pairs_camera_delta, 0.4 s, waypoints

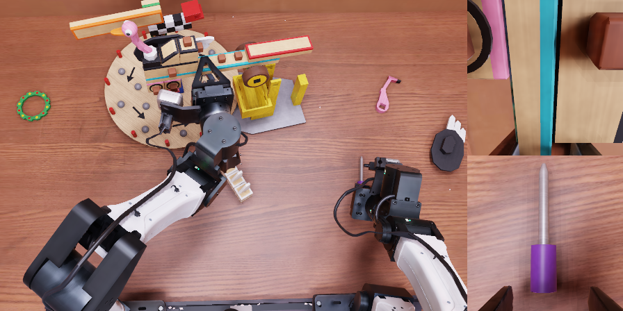R 295 87 878, 5 -18 98, 99 12 -3, 45. L -51 -162 735, -19 -93 33, 10 -35 -93, 27. Camera 895, 1 -33 -95

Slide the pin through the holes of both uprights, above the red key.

R: position x=-4 y=-5 z=+16 rotation rx=-2.1 ry=+0.0 rz=+0.4 grip=+1 | L: position x=+0 y=+0 z=+0 grip=-27
